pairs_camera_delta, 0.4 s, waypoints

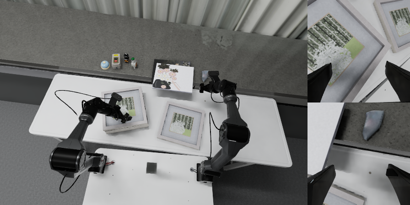R 327 -92 1007, -8 -11 99, 100 -4 8, 85. L -170 64 924, 43 21 88, 77 42 -48, 97. Camera 1001, 2 -46 -89

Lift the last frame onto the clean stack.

R: position x=-26 y=+166 z=-7 rotation rx=-11.0 ry=-8.6 rz=-8.5 grip=+1 | L: position x=+154 y=+5 z=-8 rotation rx=+1.5 ry=+2.6 rz=+16.0 grip=+1
